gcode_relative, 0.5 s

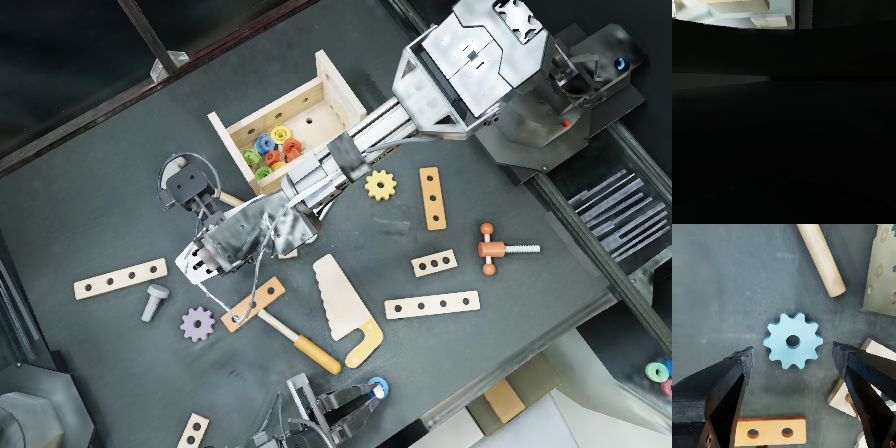R 85 56 38, 32 4 -95, 8 -100 -1, 60. L -228 3 27, -12 -98 -17, 99 -12 0, 9. Camera -120 -7 713, 20 -12 -97, -55 -84 -1

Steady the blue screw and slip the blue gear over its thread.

T1 G91 G1 X0.0 Y0.0 Z-9.3 A0.0 B0.0 C0.0 S61.0
T2 G91 G1 X0.0 Y0.0 Z0.0 A0.0 B0.0 C0.0 S2.0
